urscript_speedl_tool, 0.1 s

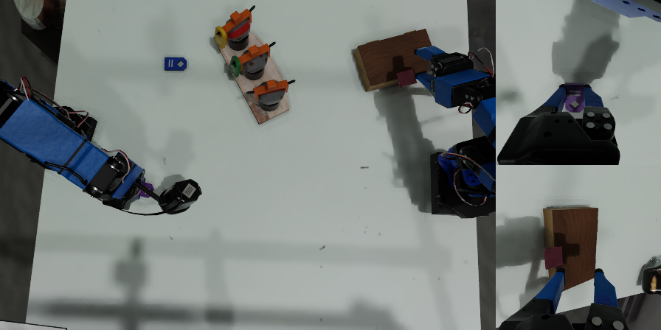R 280 621 261, -15 82 55, -22 -57 79, 32. L -182 682 79, -2 100 1, 25 0 97, 22. Camera 722, 0 99 16, 100 0 0

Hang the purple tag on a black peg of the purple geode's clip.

speedl(in_tool([0.000, 0.000, 0.000, 0.00, 0.00, 0.00]), a=5) # right
rq_move(181) # right
speedl(in_tool([0.010, 0.008, 0.013, -0.02, 0.05, 0.00]), a=5) # left
rq_move(255) # left
